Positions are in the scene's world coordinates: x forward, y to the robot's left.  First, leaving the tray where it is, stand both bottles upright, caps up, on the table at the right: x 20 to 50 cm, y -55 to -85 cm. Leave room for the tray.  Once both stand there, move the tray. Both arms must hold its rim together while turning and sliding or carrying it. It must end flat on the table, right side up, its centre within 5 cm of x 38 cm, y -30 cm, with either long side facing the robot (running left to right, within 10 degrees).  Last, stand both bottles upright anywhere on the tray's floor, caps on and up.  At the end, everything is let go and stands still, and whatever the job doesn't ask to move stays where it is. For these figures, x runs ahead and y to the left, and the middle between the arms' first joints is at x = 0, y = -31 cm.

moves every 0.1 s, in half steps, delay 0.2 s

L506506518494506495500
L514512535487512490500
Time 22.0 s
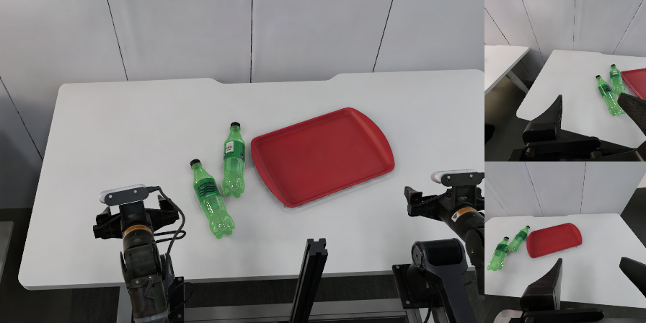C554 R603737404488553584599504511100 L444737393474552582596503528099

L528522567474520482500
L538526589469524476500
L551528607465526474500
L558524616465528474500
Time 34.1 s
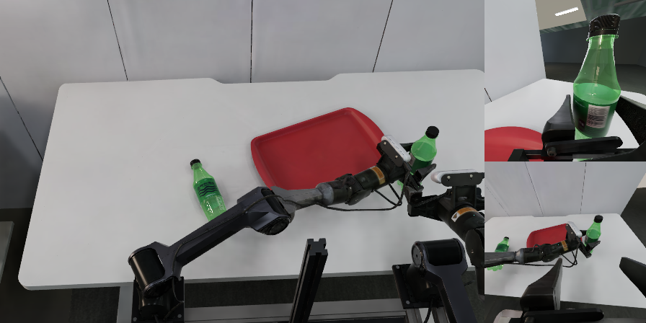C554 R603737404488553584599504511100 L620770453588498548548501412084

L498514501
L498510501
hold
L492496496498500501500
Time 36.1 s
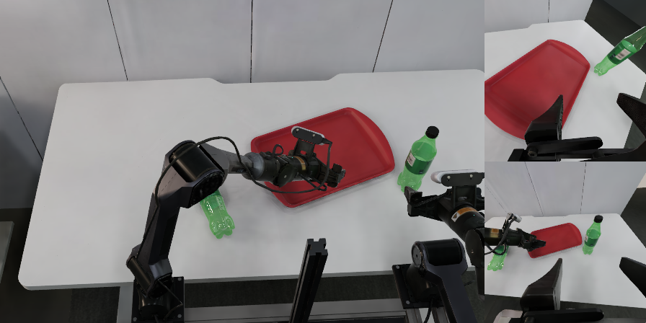C554 R603737404488553584599504511100 L547771443554570547582472450097

L312538490431458528500
L312536487429456526500
L315532485428454524500
L326522486430454520500
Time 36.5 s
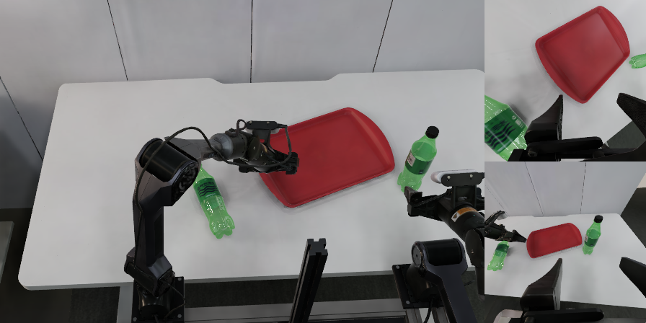C554 R603737404488553584599504511100 L515777444531591529595473483097

L334518486432454519500
L361520483435458517496
L386520479441462515500
L421514479453472511500
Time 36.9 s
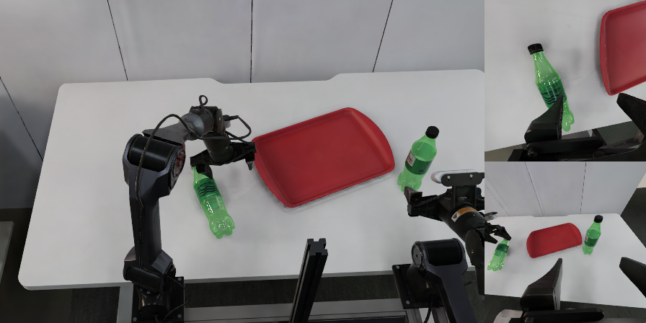C554 R603737404488553584599504511100 L488779444518598502597482519096

L447510480460478507500
L471506482474488505500
L486504485484494502500
L493502488491500502500
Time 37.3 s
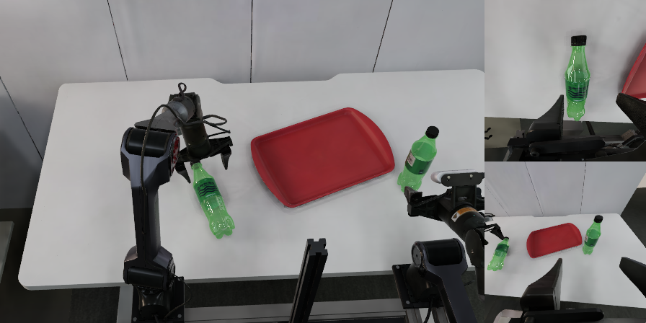C554 R603737404488553584599504511100 L477781443515598485593491536094

L496500488494502502500
L496500488494502502500
L496500488494502502500
L496500491494500502500
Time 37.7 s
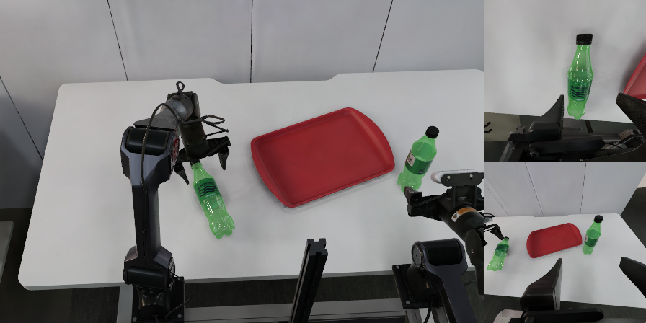C554 R603737404488553584599504511100 L477781443515597483593492536094

L498500494
hold
hold
hold
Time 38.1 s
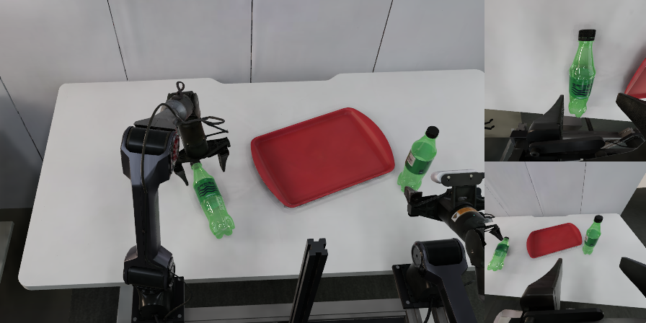C554 R603737404488553584599504511100 L477781441514597481593494537094

hold
L502522499
L505542496501502502500
L506568495
L507584492
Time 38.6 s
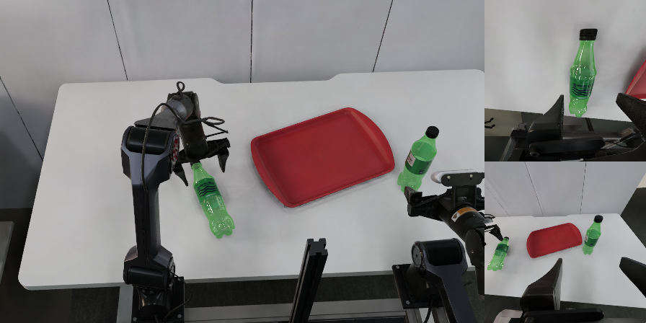C554 R603737404488553584599504511100 L477783441514597480593494537094

L508582491
L510574493
L511552494
L511538494
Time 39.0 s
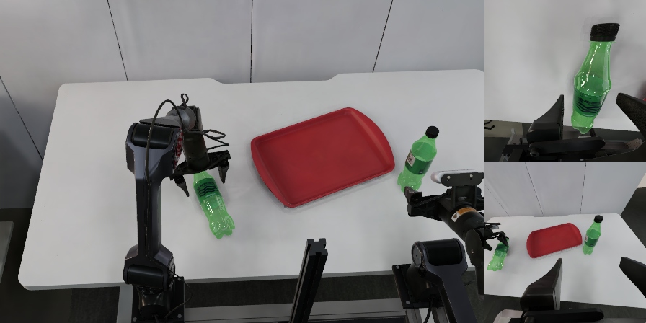C554 R603737404488553584599504511100 L476796440512597480593496537094

L511522494
L511516494
L509510496500502500460
L508508494500502500460
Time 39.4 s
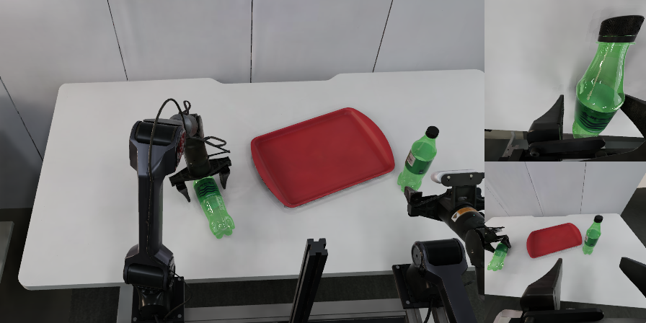C554 R603737404488553584599504511100 L477800440512597481593496536094

L508506494499502498466
L506506495502502499485
L505504496502502499486
L505504496500500500486
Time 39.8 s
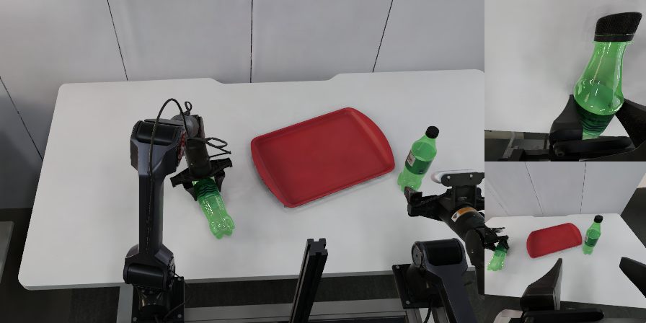C554 R603737404488553584599504511100 L477800440512597481593496536060

L505504494499500498486
L505504494
L504504495
L502504496
L502504496
L502504496
L502502496
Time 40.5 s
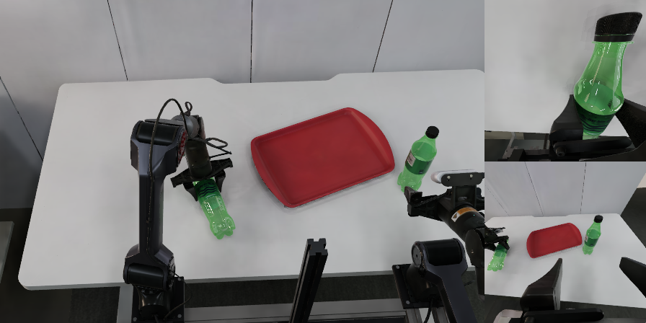C554 R603737404488553584599504511100 L478800440513597481593495536060

L502502496
L500502497
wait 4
L509478498504506499490
L518454497508510497490
L540414497520518493490
L558374506532524489490
L588352511546530485490
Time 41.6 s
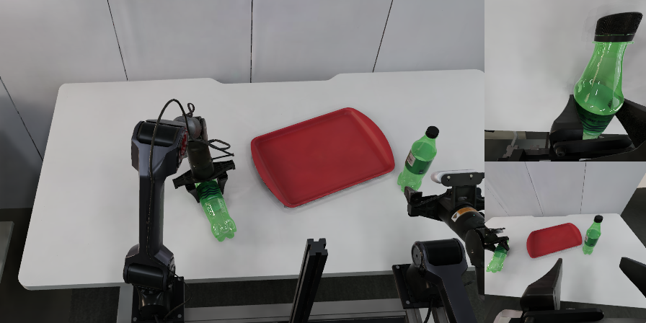C554 R603737404488553584599504511100 L481798438513597482595493531060

L607350509555534483490
L624364508565536483490
L633378517574538482490
L638390523580538479490
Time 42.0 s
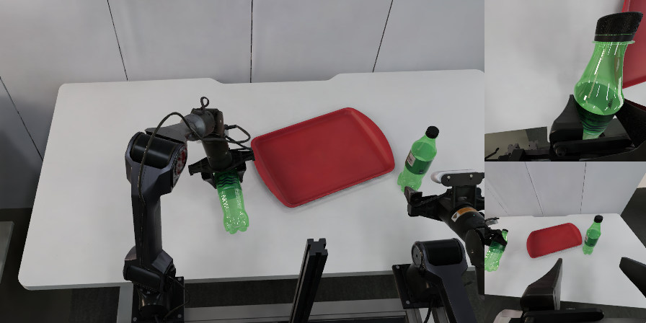C554 R603737404488553584599504511100 L498777437519598502598480508060

L639396525580538477490
L643402522579538472490
L645404523578540471490
L649406520576542468490
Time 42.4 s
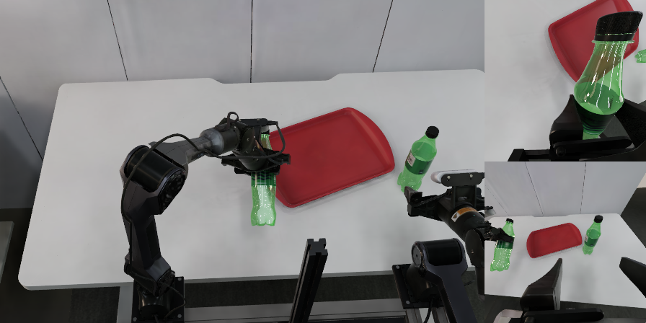C554 R603737404488553584599504511100 L521766437533589532593474475060

L652406518573546464490
L655418513569550462490
L656426507565554460490
L664436501563558460490
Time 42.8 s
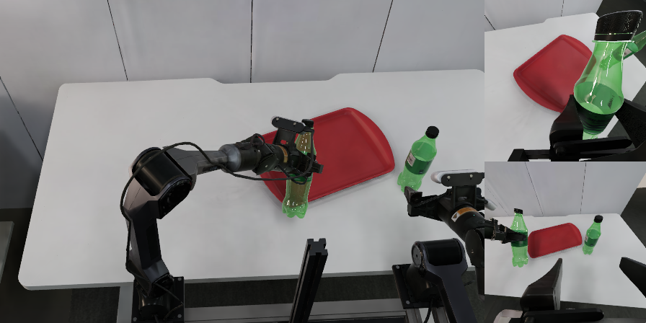C554 R603737404488553584599504511100 L545759438556567549578476443060

L672438495563562460490
L674452488557562462490
L669468482552560466490
L647482479544550472490
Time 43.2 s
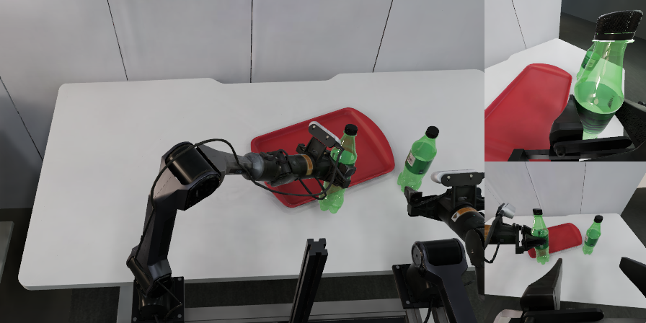C554 R603737404488553584599504511100 L571759437580543541551486415060

L627488479537540477490
L596482485528526481490
L578474491524518482490
L547458499518510484490
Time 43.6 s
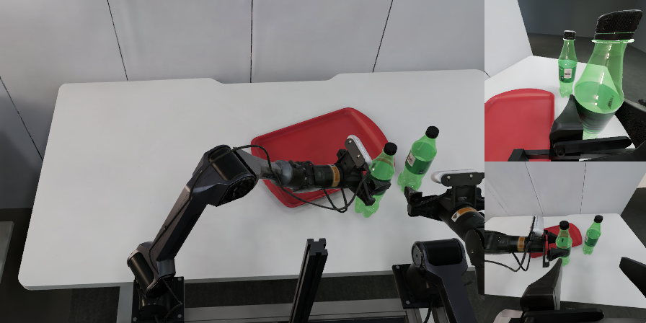C554 R603737404488553584599504511100 L592767432591531526528498404060

L528446507514506485490
L516438511509504486490
L514436515509502486490
L512438513508502487490
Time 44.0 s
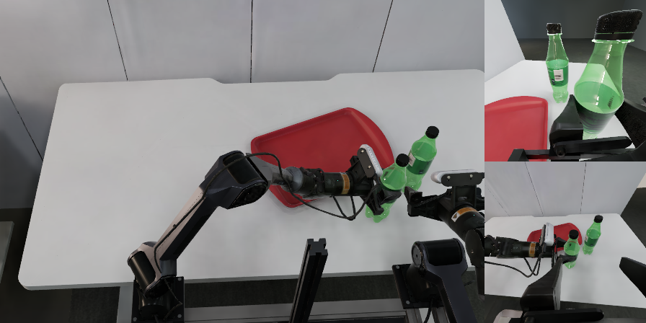C554 R603737404488553584599504511100 L597770430593529523524501403060

L511440514508500487490
L507448512506500488490
L503460510504500492490
L502472509
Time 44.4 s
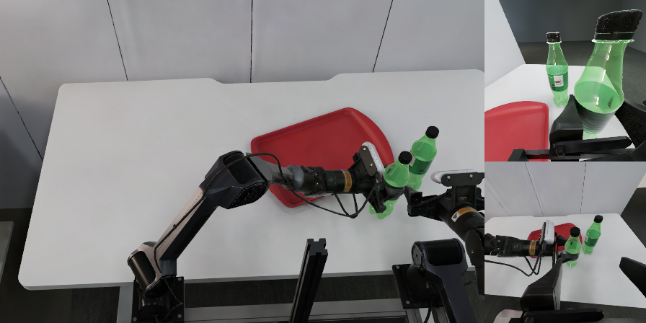C554 R603737404488553584599504511100 L598766431594525523523503403060

L501486504
hold
hold
L499504498
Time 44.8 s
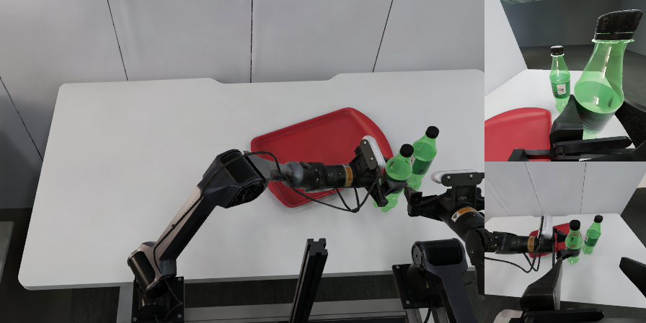C554 R603737404488553584599504511100 L598762432595522523523504403060

L499504498
L499504498
L499504498
L499504498
L499504498
L500504500
L500504500
L500522500
L500538500
L500550500499500498490
L500556500
L498546501
L498534501
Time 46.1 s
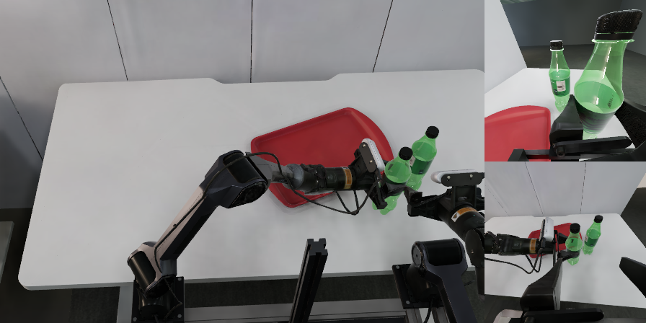C554 R603737404488553584599504511100 L599767432595523523523503403060

L497520502
L498514504
L498512504
L498512504
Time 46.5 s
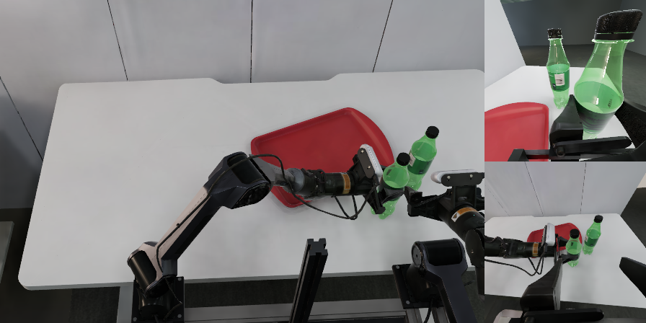C554 R603737404488553584599504511100 L599770432595522523523503403060

L498510504499498498514
L498510504
L498508504500498500534
L497510502498500501526
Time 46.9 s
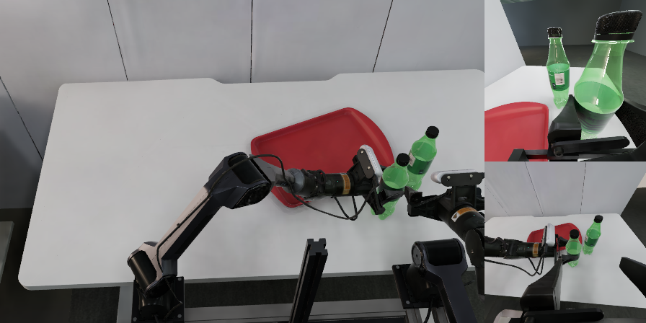C554 R603737404488553584599504511100 L599770432595521523523502403072

L498510501500500503513
L497508500
L499506498
L500504497
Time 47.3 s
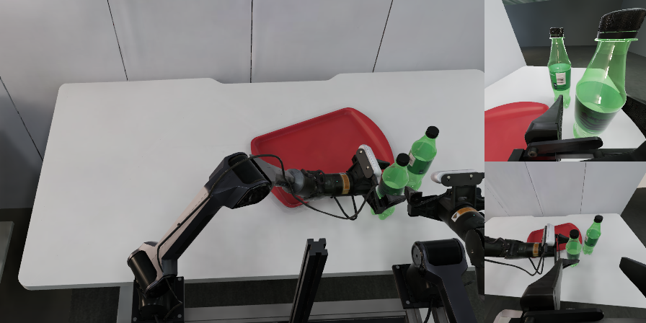C554 R603737404488553584599504511100 L598771432595521524524502403097

L499504498
R496496515496498498500 L480494493495498504500
R495492529492496496500 L458486487490494507500
R490482560486492491500 L417466483482486513500
R487472582483490488500 L386446486475476517500
R484468608479486483500 L363450501463460521500
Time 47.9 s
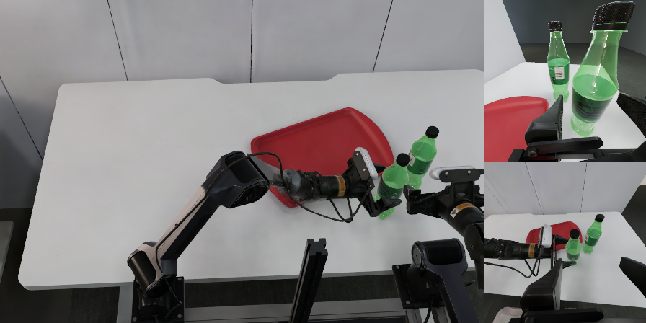C554 R603737408488558581599503512100 L592771429593527524525500403097

R481468620478484481500 L351462515454448525500
R479476634475484481500 L355490535449440529500
R479482641475484481500 L365508544447436530500
R485498652473486478500 L376524552446434528500
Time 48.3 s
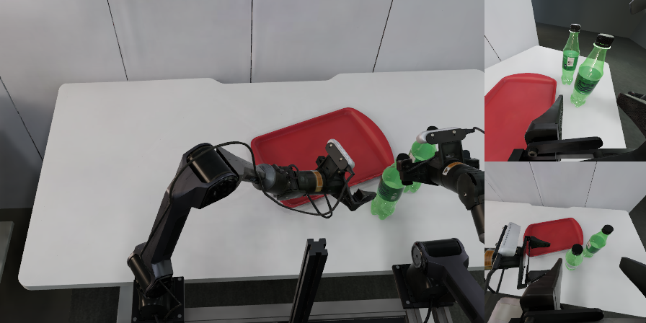C554 R599733425487570570598497521100 L569764430581546537548485414097

R489512657472486476500 L381532555446434528500
R496538656470488477495 L387538556446436528500
R501560653467488480495 L394534558448436527500
R508590640462490483492 L402528559448434524492
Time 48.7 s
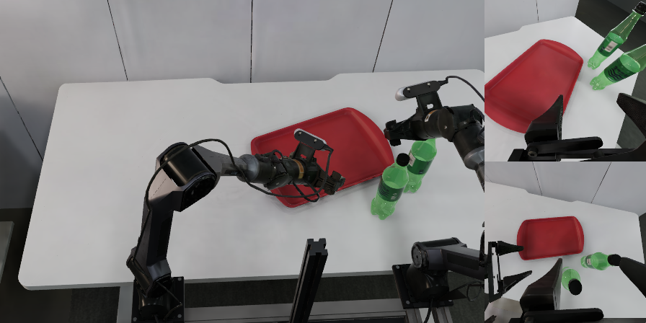C554 R596735451491583556595491529098 L549770438555570545578476443097

R517602628463494488494 L404532558448436524492
R522618614463496491492 L406540554444436525490
R521626604462498493494 L406546549444436525494
R519630591464498495492 L416544541444438522492
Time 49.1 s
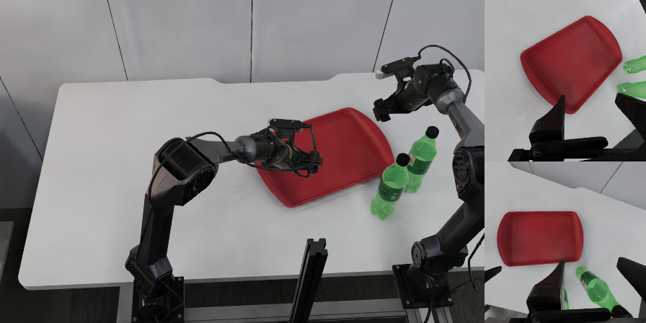C554 R598751473496593537593490536088 L533775449528588539596478481087

R519630581465498497494 L424542535446440521495
R516618561469498499492 L441536525451448518493
R514608545472500499495 L454530515456454515495
R509586526477500500495 L471522505466464511495
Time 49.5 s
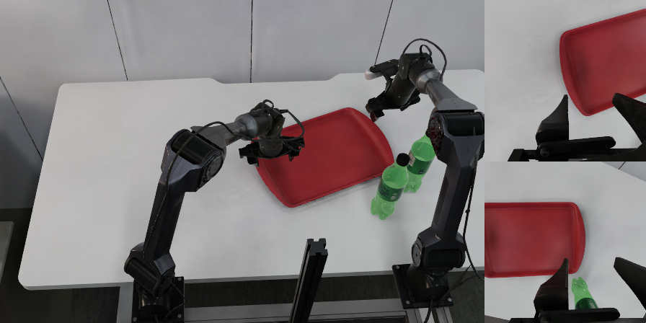C554 R600773488498598519592495538077 L519783456506598517598491519078

R506568515480500500500 L484516499472472509500
R506540505486500501500 L494508495481482505500
R506518501493500500500 L499500496490490503500
R505506496 L498496494494496502500
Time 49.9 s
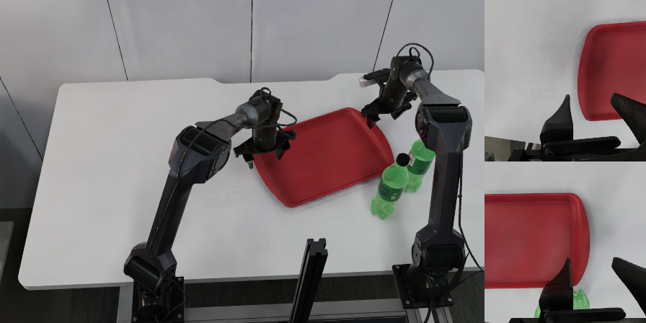C554 R601785492498600509592498539073 L515787458499600503593500536074

R506500498 L500494497
R505502496 L500494497
R505502496 L500494497
R505502496 L500496497
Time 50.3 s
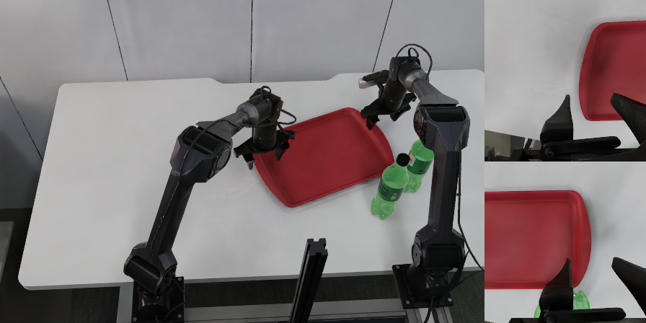C554 R601786492498600508592499539073 L515787457498600501593501537074

R503500498
hold
hold
hold
